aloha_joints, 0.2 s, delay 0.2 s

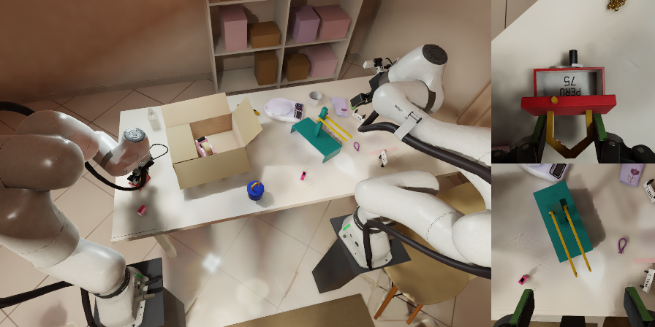R joints -2 -62 -8 -160 -3 125 -6, 346 -529 392, 45 1 -89, 3 -100 0, 85. L joints -31 4 16 -151 39 157 -99, 434 390 82, 18 23 -96, 78 -62 0, 45. Camera -306 84 1084, 57 -13 -81, -23 -97 0
[-0.534, 0.068, 0.288, -2.641, 0.676, 2.746, -1.731, 0.52, -0.037, -1.081, -0.132, -2.800, -0.049, 2.184, -0.099, 0.99]

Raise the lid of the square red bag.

[-0.637, 0.106, 0.272, -2.621, 1.140, 2.604, -2.262, 0.06, -0.037, -1.081, -0.132, -2.800, -0.049, 2.184, -0.099, 1.00]
